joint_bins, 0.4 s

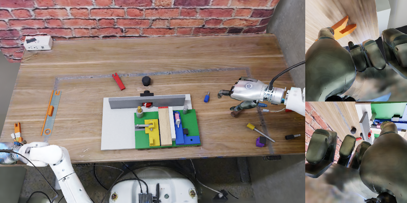R joints -67 -86 10 -90 -19 59 1, 458 -293 260, -1 45 -89, -67 -67 -33, 52, tips 38 -130 243, 40 -194 244, 32 -140 150, 53 -143 142, 67 -149 120. L joints 57 -6 -26 -108 83 60 -28, 402 613 40, 48 14 -86, -26 96 1, 47, tips -10 138 240, -9 196 238, 4 149 142, 22 154 132, 41 162 118. Camera 0 22 1123, 48 -2 -88, -5 -100 0

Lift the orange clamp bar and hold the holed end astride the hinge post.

128 128 128 128 128 128 128 149 128 128 128 128 128 128 128 128 128 128 128 128 128 128 128 125 127 126 136 122 125 138 132 128 128 128 128 128 128 128 128 128 128 128 128 128 128 128
